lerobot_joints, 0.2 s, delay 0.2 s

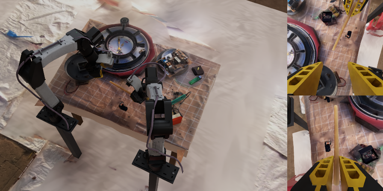R joints 29 89 54 -32 -29 -41, 254 -40 105, 6 60 -80, 98 -20 -8, 11. L joints -16 85 74 -68 20 57, 269 145 186, 10 -38 -92, -97 -26 0, 57. Camera -401 -417 1281, 48 24 -84, 45 -90 0
{"right_j1.pos": 29.5, "right_j2.pos": 89.1, "right_j3.pos": 54.2, "right_j4.pos": -31.5, "right_j5.pos": -28.9, "right_j6.pos": -41.0, "right_grip.pos": 11, "left_j1.pos": -15.9, "left_j2.pos": 84.5, "left_j3.pos": 74.4, "left_j4.pos": -67.7, "left_j5.pos": 20.4, "left_j6.pos": 57.4, "left_grip.pos": 61}

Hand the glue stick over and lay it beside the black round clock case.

{"right_j1.pos": 28.4, "right_j2.pos": 91.9, "right_j3.pos": 60.1, "right_j4.pos": -35.5, "right_j5.pos": -34.0, "right_j6.pos": -54.4, "right_grip.pos": 0, "left_j1.pos": -23.9, "left_j2.pos": 91.5, "left_j3.pos": 67.5, "left_j4.pos": -56.2, "left_j5.pos": 22.9, "left_j6.pos": 64.1, "left_grip.pos": 60}
